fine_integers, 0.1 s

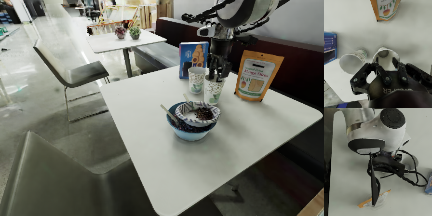R 540 -29 116, -1 0 -100, -97 24 1, 54. Camera 121 441 422, 71 -37 -60, -48 -88 -4
53979,-2918,11576,19358,-24703,-112,5444

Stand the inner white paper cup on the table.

53938,-2712,11263,19341,-24710,22,5465
